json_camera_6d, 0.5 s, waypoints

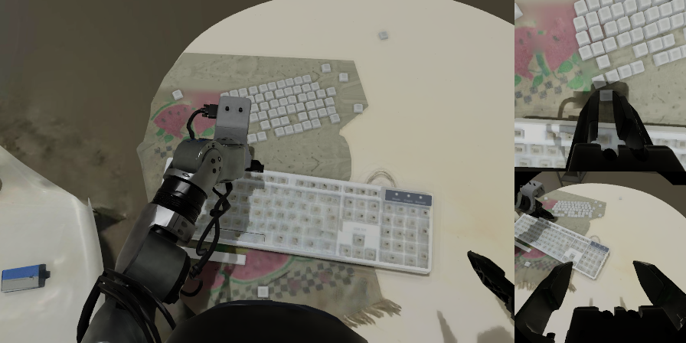R 295 88 514, -29 -45 85, 94 -30 16, 82. L -36 -33 756, 6 -11 99, 99 10 -5, 16. Camera 699, 0 -38 -92
{"right": {"position": [0.295, 0.088, 0.514], "rotation": [-0.177, -0.843, -0.508, 0.942, -0.295, 0.162], "gripper": 0.082}, "left": {"position": [-0.036, -0.033, 0.756], "rotation": [0.098, -0.988, -0.118, 0.993, 0.105, -0.050], "gripper": 0.016}}

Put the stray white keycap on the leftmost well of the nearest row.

{"right": {"position": [0.295, 0.088, 0.514], "rotation": [-0.177, -0.843, -0.508, 0.942, -0.295, 0.162], "gripper": 0.082}, "left": {"position": [-0.031, -0.040, 0.750], "rotation": [0.111, -0.985, -0.135, 0.991, 0.120, -0.058], "gripper": 0.008}}
